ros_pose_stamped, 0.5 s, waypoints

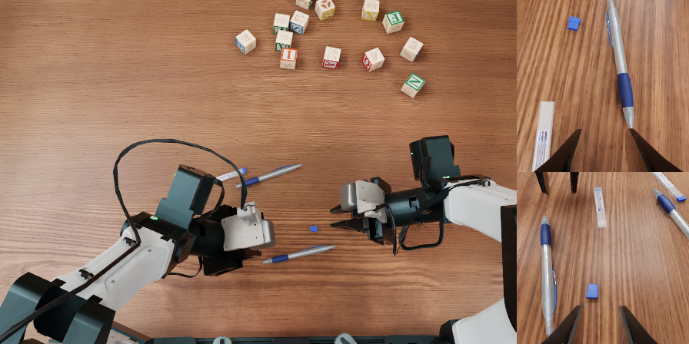R 228 -89 48, 0 83 -55, 100 -1 -2, 24. L 182 57 39, 1 -69 -73, -99 -11 9, 29. Camera 30 54 898, 32 -1 -95, -1 -100 0
right_pose: {position: {x: 0.2279, y: -0.0892, z: 0.0483}, orientation: {x: -0.628, y: -0.618, z: -0.330, w: 0.338}}
right_gripper: {position: 0.0236}
left_pose: {position: {x: 0.1824, y: 0.0570, z: 0.0394}, orientation: {x: 0.703, y: -0.608, z: 0.244, w: 0.277}}
left_gripper: {position: 0.0286}

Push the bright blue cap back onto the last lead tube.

right_pose: {position: {x: 0.2297, y: -0.0892, z: 0.0482}, orientation: {x: -0.628, y: -0.616, z: -0.337, w: 0.336}}
right_gripper: {position: 0.0243}
left_pose: {position: {x: 0.2150, y: 0.1037, z: 0.0452}, orientation: {x: 0.666, y: -0.664, z: 0.234, w: 0.248}}
left_gripper: {position: 0.0295}
